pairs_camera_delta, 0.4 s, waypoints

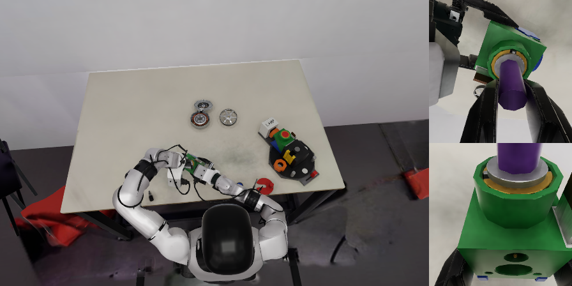R -79 95 1062, -75 -42 51, 50 -87 2, 63. L -108 76 969, 22 13 97, -96 -12 24, 21. Camera 1049, 0 -50 -87

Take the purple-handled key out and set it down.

R: position x=+5 y=+1 z=+8 rotation rx=-0.9 ry=+1.6 rz=-0.2 grip=-14 | L: position x=-20 y=-11 z=-30 rotation rx=-0.6 ry=-2.5 rz=-9.8 grip=-10
